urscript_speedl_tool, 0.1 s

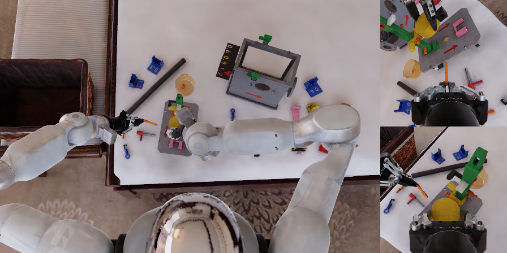R -33 1153 379, -27 86 43, 84 0 54, 64. L -169 1208 412, 58 74 34, -29 58 -76, 6. Camera 1278, 1 95 31, 100 -1 0

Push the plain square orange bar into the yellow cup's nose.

speedl(in_tool([0.000, 0.000, 0.000, 0.00, 0.00, 0.00]), a=5) # right
rq_move(197) # right
speedl(in_tool([0.073, -0.002, -0.030, 0.66, -0.09, 0.28]), a=5) # left
rq_move(255) # left
